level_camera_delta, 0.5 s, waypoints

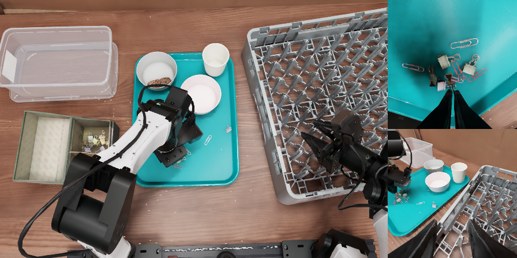R 260 702 219, -62 40 67, 74 2 67, 39. L -81 860 201, -4 100 -8, 58 -4 -81, 5. Camera 906, -1 95 30, 100 1 0

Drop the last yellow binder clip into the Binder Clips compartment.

R500500500500500500501 L504474514507499497495
